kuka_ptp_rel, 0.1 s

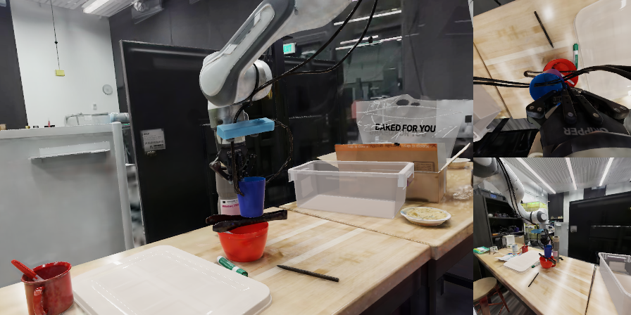R joints 10 9 -6 -115 -5 122 22, 575 29 185, -3 -9 -100, 26 96 -10, 4. Camera -32 535 355, 76 -64 -11, -65 -76 -6

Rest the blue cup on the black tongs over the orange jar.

GRIP(0.4)
